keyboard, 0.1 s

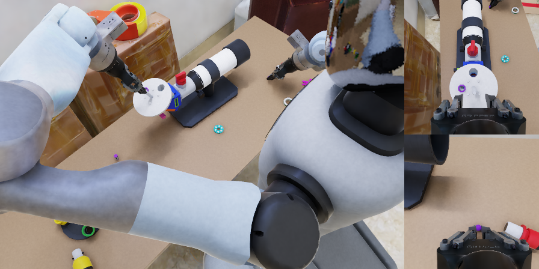R 257 947 819, -37 86 34, 67 0 74, 11. L -173 702 574, 28 92 29, 64 5 -77, 43. Camera 1415, 0 86 51, 100 0 0

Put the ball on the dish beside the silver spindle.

R> x11 L> z6
